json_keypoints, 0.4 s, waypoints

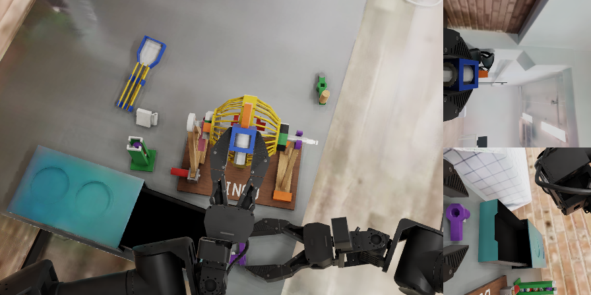R 273 -13 25, -3 97 -25, 98 -2 -19, 70. L 433 2 281, 94 -17 29, -18 -98 0, 40. Camera 154 42 1013, 33 0 -94, -1 -100 0
{"right": {"points": [276.2, -129.7, 54.7, 228.8, -12.6, 33.3, 316.9, -14.4, 16.5]}, "left": {"points": [320.2, 23.1, 245.6, 427.7, -27.2, 280.4, 438.5, 31.6, 280.6]}}

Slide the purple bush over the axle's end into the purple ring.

{"right": {"points": [277.1, -121.9, 53.1, 229.9, -4.9, 31.4, 318.0, -6.8, 14.7]}, "left": {"points": [320.2, 23.1, 245.7, 431.3, -7.7, 280.5, 434.9, 12.0, 280.5]}}
